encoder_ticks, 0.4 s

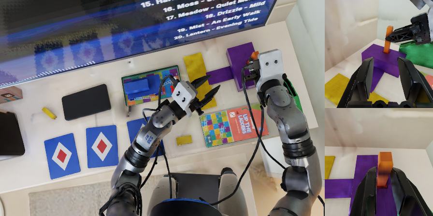R joints -48 -38 10 5 49 48 -6, 429 -157 91, 85 23 -48, 26 -97 0, 17. L joints -39 21 -22 -7 -33 30 -9, 359 -44 109, 64 -77 -9, -76 -64 10, 33. Camera 156 -6 850, 18 12 -98, 3 -99 -12
1501,1614,2159,2109,2605,2598,1978,17,1599,2286,1803,1967,1670,2390,1941,33

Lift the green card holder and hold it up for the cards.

1513,1604,2147,2076,2619,2621,1963,34,1599,2286,1803,1967,1670,2390,1941,34
